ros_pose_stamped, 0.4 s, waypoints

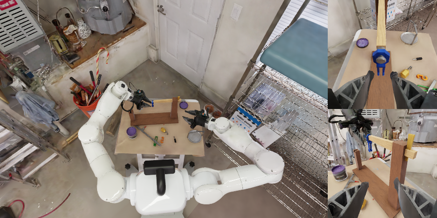R 455 -169 257, 54 75 -38, 81 -59 0, 39. L 547 68 234, 2 -71 -71, -100 -4 2, 32. Camera -99 3 1283, 50 -3 -86, -3 -100 2
right_pose: {position: {x: 0.4549, y: -0.1690, z: 0.2568}, orientation: {x: -0.741, y: -0.375, z: -0.496, w: 0.254}}
right_gripper: {position: 0.0393}
left_pose: {position: {x: 0.5470, y: 0.0678, z: 0.2340}, orientation: {x: 0.669, y: -0.636, z: 0.272, w: 0.271}}
left_gripper: {position: 0.0319}

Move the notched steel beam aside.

right_pose: {position: {x: 0.4422, y: -0.2273, z: 0.2467}, orientation: {x: -0.744, y: -0.420, z: -0.453, w: 0.255}}
right_gripper: {position: 0.0407}
left_pose: {position: {x: 0.5202, y: 0.0812, z: 0.2313}, orientation: {x: 0.651, y: -0.678, z: 0.240, w: 0.244}}
left_gripper: {position: 0.0446}
